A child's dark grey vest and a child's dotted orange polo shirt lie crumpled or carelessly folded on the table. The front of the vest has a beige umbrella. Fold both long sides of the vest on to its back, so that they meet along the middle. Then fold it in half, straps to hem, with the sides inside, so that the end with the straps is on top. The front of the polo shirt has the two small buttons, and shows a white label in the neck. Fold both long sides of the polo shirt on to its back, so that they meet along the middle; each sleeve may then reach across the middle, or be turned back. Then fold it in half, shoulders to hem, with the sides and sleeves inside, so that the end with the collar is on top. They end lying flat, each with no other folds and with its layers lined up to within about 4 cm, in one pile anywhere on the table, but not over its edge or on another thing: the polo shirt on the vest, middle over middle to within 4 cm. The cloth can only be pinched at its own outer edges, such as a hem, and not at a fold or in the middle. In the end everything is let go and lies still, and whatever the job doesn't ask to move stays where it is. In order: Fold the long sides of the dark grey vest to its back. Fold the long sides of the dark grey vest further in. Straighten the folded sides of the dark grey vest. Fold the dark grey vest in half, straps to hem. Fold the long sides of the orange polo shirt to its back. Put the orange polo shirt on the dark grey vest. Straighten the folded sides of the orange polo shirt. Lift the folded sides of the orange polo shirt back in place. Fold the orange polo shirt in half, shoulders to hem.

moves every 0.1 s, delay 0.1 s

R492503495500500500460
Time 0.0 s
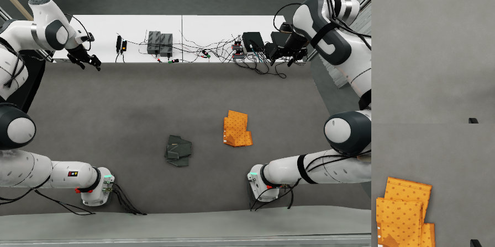C566 R632649398499599490600501495089e635591287 L374669410499600503599502487088e373591287

R484506491500500500460
R464512479501500500460
R446517469501501500461
R432520458502501500478
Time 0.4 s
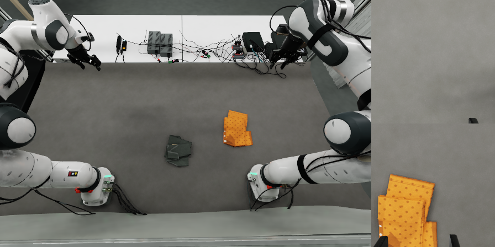C566 R627652397499599489600500496053e634591286 L374669410499600503599502487088e373591287

R426521450503501501485
R425521446504502501500
R427521445504502502500
R429522445504502502500
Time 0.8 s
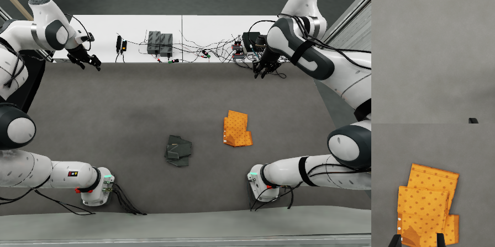C566 R605659387501599489600499497034e632590279 L374669410499600503599502487088e373591287

R430522447504502502500
R430523449504503502500
R430523450504503502500
R431522449504503502500
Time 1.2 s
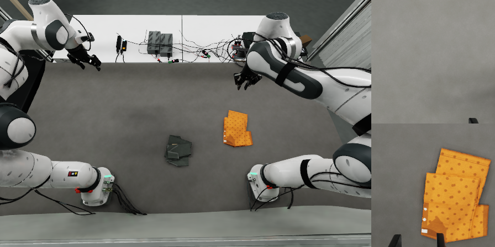C566 R582666373501600491600498498034e631589271 L374669410499600503599502487088e373591287

R432522449503502502500
R435521447503502503500
R437521445503503503500
R440521442503503503500
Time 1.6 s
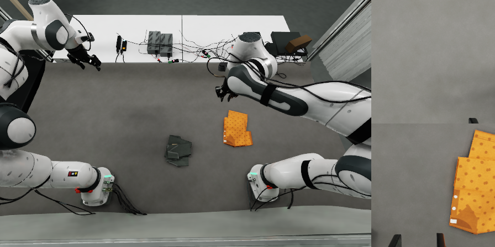C566 R560674359501600494600498498034e629589267 L374669410499600503599502487088e373591287

R442521440503503502500
R444520438503502502500
R444521438503502502500
R444521439503503502500
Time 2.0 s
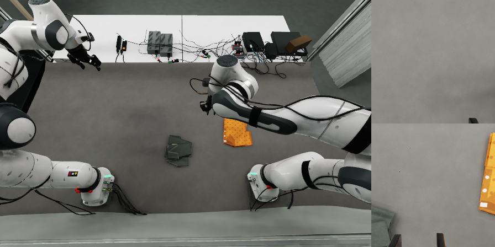C566 R541681342501600496600499498034e627590265 L374669410499600503599502487088e373591287

R442523439502503502500
R440524440501503502500
R439526442
R439527445
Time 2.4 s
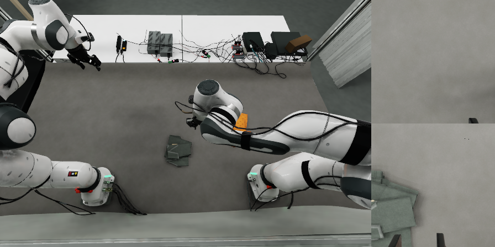C566 R524688323500600500600500497034e624590265 L374669410499600503599502487088e373591287

R439525449500501500500
R443521457
R446517463
R457513475
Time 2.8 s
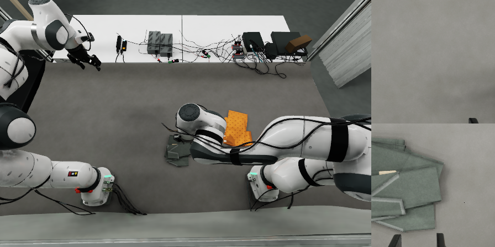C566 R509696306500600500600500497034e618591271 L374669410499600503599502487088e373591287

R466509484
R478504494
R485500499
R490497502
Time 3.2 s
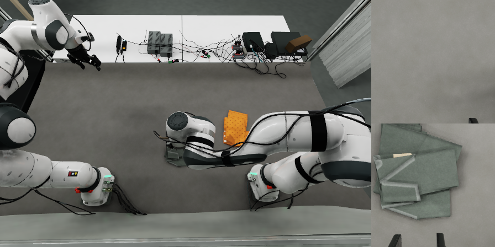C566 R501699300501600498600499497034e612593278 L374669410499600503599502487088e373591287

R493496502
R494496502
R494497502
R495497501
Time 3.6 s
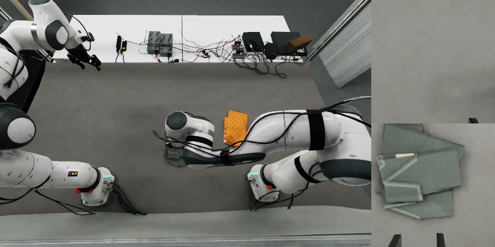C566 R500699300500600499600500497034e612593279 L374669410499600503599502487088e373591287

R496499500
R498500500
hold
hold
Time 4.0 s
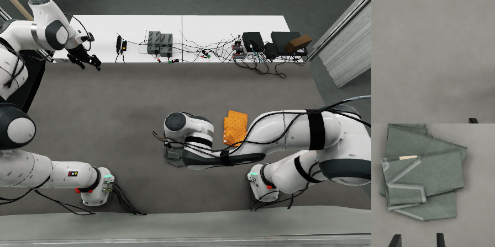C566 R499698300500600500600500496034e611593279 L374669410499600503599502487088e373591287

hold
hold
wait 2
R499501502501493500500
R497502504501486500500
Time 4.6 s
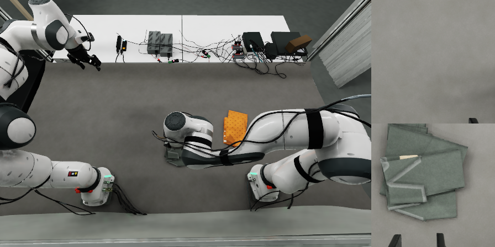C566 R499699301500600500600500496034e611593280 L374669410499600503599502487088e373591287

R494505506500468500500
R490507508499453500500
R488509509498442500500
R487510510498437500500
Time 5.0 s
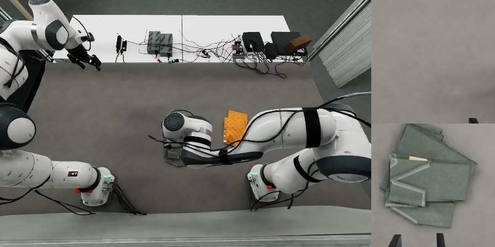C566 R498700302500600501596499527034e610594281 L374669410499600503599502487088e373591287

R486510510498434500500
R486510510498433500500
R486509510498437501500
R487508509498441501500
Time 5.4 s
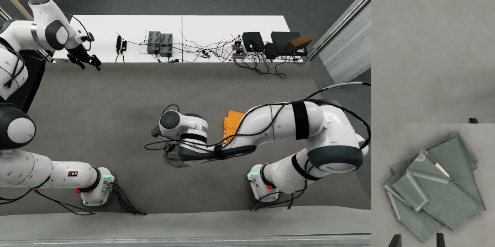C566 R494703306501600501553499585034e606597287 L374669410499600503599502487088e373591287

R489507508498455501500
R490506506498466501500
R493503503499479501500
R496502501499487501500
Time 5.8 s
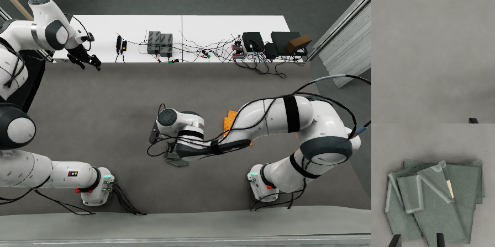C566 R492705308500600500520500598034e604599292 L374669410499600503599502487088e373591287

R498500500499493500500
R500499500499495500500
R500499500499496500500
R501499500499496500500
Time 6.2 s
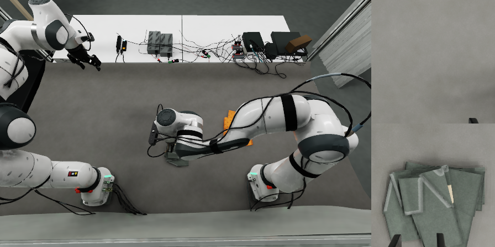C566 R491705308500600500514500599034e604599293 L374669410499600503599502487088e373591287

hold
hold
hold
hold
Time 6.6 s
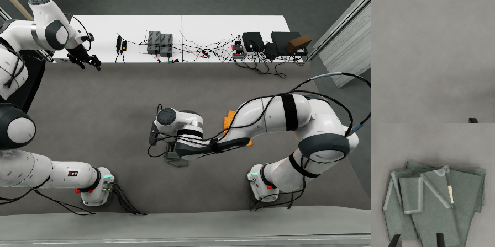C566 R491705309500600500511500599034e604599293 L374669410499600503599502487088e373591287

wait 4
R500510499
R500520499
R500545499
R499567500
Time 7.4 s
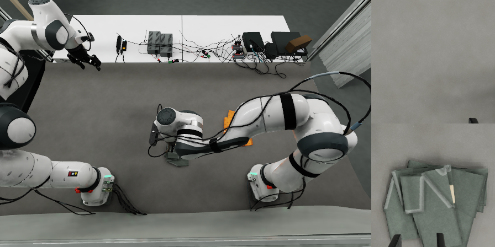C566 R491708308501600499510501599034e602601295 L374669410499600503599502487088e373591287

R499576500
R499577498
R498559497
R498541498502502501500
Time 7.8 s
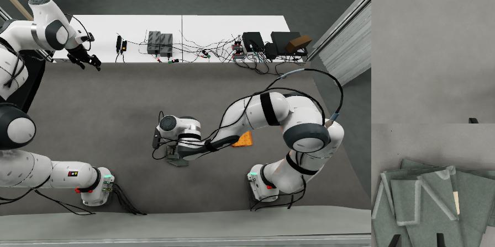C566 R491726309501600498509502600034e598606301 L374669410499600503599502487088e373591287

R498521499503503502500
R499507500503503502500
R499500501504502502500
R500499501504502501500
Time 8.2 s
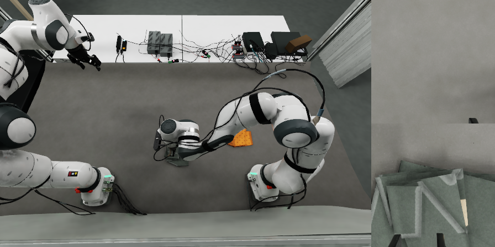C566 R491734308501600496510504599034e594610305 L374669410499600503599502487088e373591287

R501499501504502501500
R501499502504502501500
R501499502503501501500
R503499502
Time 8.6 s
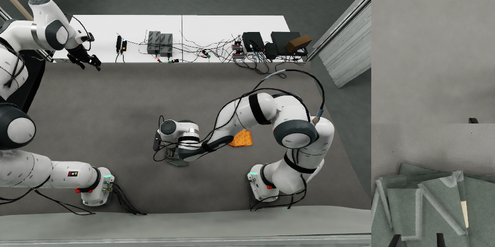C566 R490735308501600497511503599034e594610304 L374669410499600503599502487088e373591287

R504498502
R505497502
R505497502
R504498501
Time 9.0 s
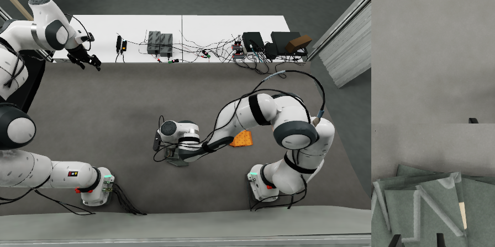C566 R490735308500600499511501599034e594609303 L374669410499600503599502487088e373591287

R502499500
hold
hold
hold
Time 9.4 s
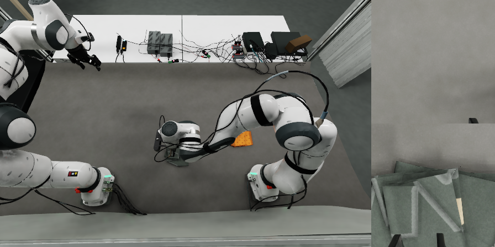C566 R491734308500600500511500599034e595608302 L374669410499600503599502487088e373591287

hold
R499506498
R499511497
R499524494
R498534492
R496540491
R495543491
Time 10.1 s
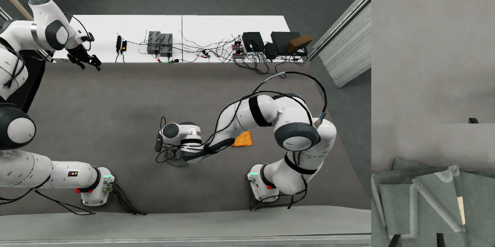C566 R492738308500600501511499599034e594609303 L374669410499600503599502487088e373591287

R493540493
R493535495
R493527497
R492521498
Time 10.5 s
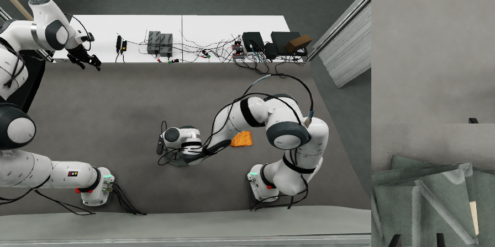C566 R493747306500600501511499599034e590612304 L374669410499600503599502487088e373591287

R491514498
R491510498
R491508498
R491508498
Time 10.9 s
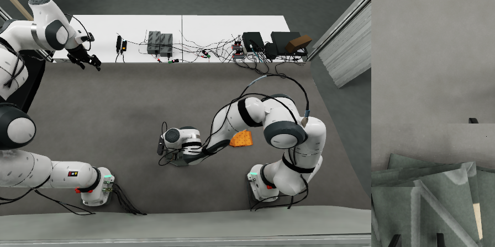C566 R493750306500600500511500599034e589614305 L374669410499600503599502487088e373591287

R491508498
R491508498
R491508498
R493507499
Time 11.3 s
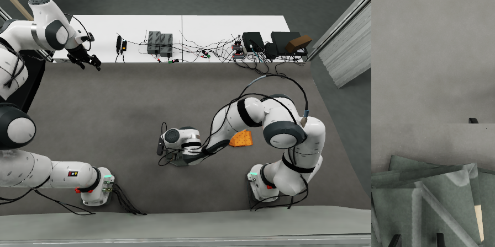C566 R492750306500600500511500599034e589614305 L374669410499600503599502487088e373591287

R495505500
R498502501
hold
R503498500
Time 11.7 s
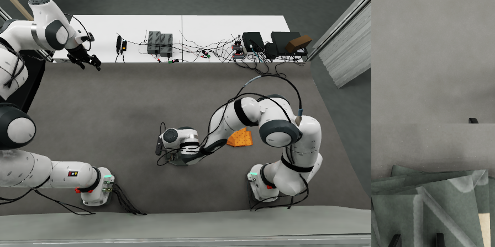C566 R490752306499600499511501599034e587617307 L374669410499600503599502487088e373591287

R504499500
R504499500
R503498500
R503498500
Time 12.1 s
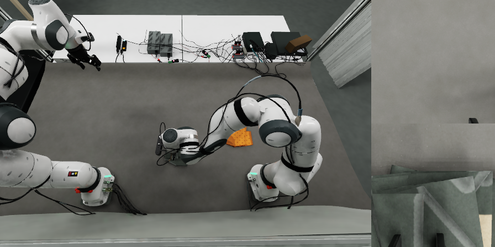C566 R490752306500600499511501599034e587617307 L374669410499600503599502487088e373591287

R502498500
R502498500
R502498500
R502498500
R502498500
R502498500
R502498500
R502498500
R502498501
R502498501
R502499500
hold
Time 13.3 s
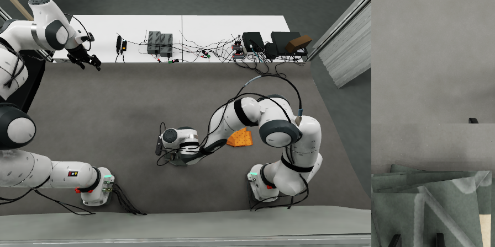C566 R490752306500600499511501599034e587617307 L374669410499600503599502487088e373591287

hold
hold
hold
hold
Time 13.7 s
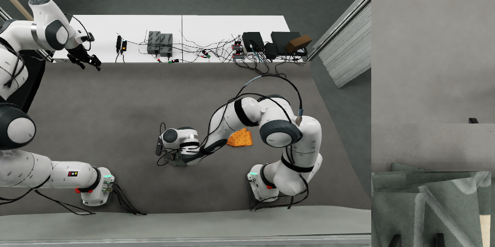C566 R491752306501600499511501599034e587616307 L374669410499600503599502487088e373591287

hold
hold
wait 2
R499500501500501501466
R499500501500501501466
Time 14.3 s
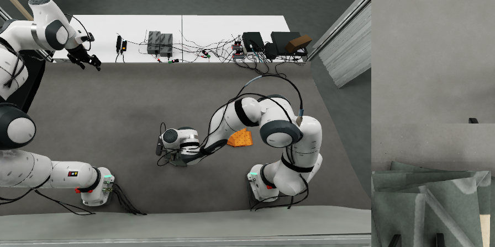C566 R491752306501600499511501599034e587616307 L374669410499600503599502487088e373591287

R499500501500501501466
R499500500500501500483
R500500500500501500487
R500500500500501500487
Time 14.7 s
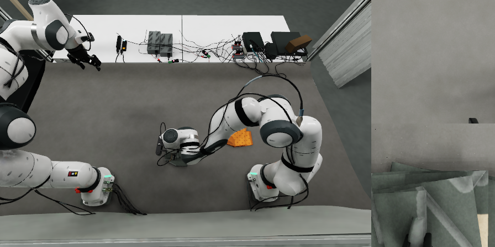C566 R491752306500600499511501599013e587616307 L374669410499600503599502487088e373591287

R500500500500500500487
hold
hold
hold
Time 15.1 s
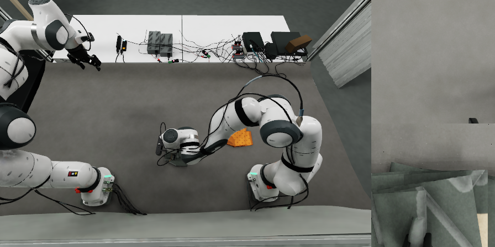C566 R491752306500600499512501599013e588616306 L374669410499600503599502487088e373591287

hold
R501495500
R503489501
R508474502500498500490
R513460502
R521446502499496499490
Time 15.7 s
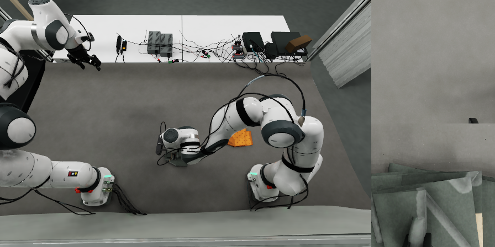C566 R491749307499600500511500599013e589614306 L374669410499600503599502487088e373591287

R529437503499495499490
R535433504499493498490
R538432505499491498490
R538438505499491498490
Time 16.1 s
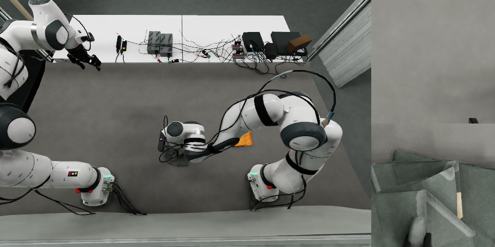C566 R497733309499600500508500600013e599605300 L374669410499600503599502487088e373591287

R536443505499491499490
R529456503499493499490
R522466501500494499490
R512479498499496500490
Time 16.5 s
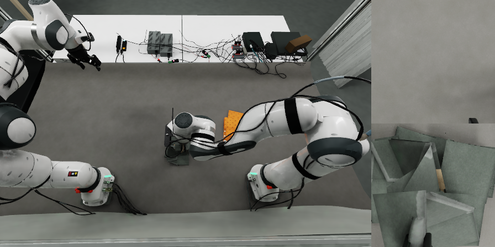C566 R506718312500600501501499600013e610596289 L374669410499600503599502487088e373591287

R504487495498497500490
R500491493497497500490
R497493493496497500490
R495492493496497501490
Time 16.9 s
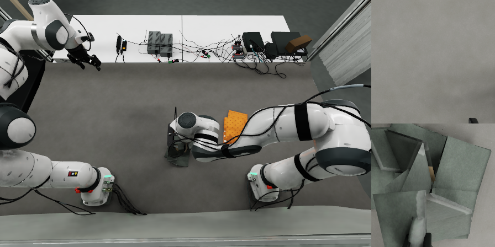C566 R510715313501600503500497600013e612594284 L374669410499600503599502487088e373591287

R495492493496498501490
R495492495497498501490
R496492498
R496493499
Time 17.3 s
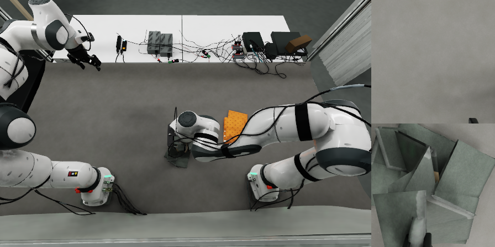C566 R509715311500600500498500600013e613594284 L374669410499600503599502487088e373591287

R497495500
R498498500
hold
hold
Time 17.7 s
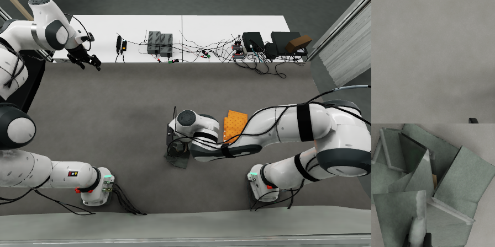C566 R508713311500600500497500600013e613594284 L374669410499600503599502487088e373591287

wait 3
R500499506
R500497513
R498493528500499500490
R496489542500498500490
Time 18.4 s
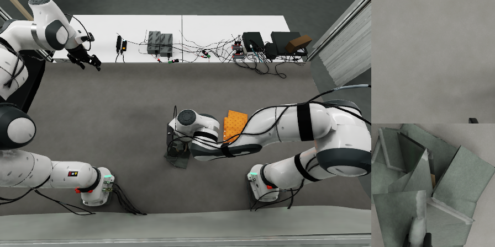C566 R508713312500600500497500600013e613594284 L374669410499600503599502487088e373591287

R492492554500497500490
R488498560500496500490
R482513560499496500490
R476528558498496499490
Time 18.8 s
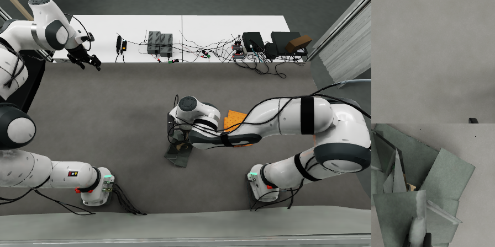C566 R509708327499600501495499600013e613595288 L374669410499600503599502487088e373591287

R471543552497495499490
R467553546497495499490
R464562537497495499490
R463567529498495499490
